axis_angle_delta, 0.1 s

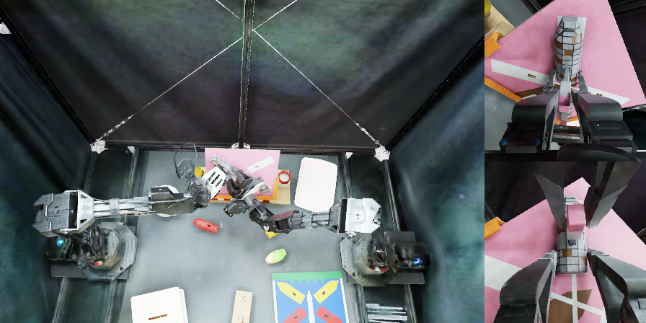R 246 38 198, 77 63 11, 34 -56 75, 32. L 209 58 231, 66 -37 -65, 40 -55 73, 11. Camera -217 18 1244, 43 -2 -90, 2 -100 3

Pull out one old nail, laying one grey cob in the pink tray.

right position: 0.0 -0.3 0.2; rotation: 0.76 -0.27 -0.59 0.6; gripper: 0.0
left position: -1.0 -0.2 1.0; rotation: -0.70 -0.45 -0.55 1.0; gripper: 0.0
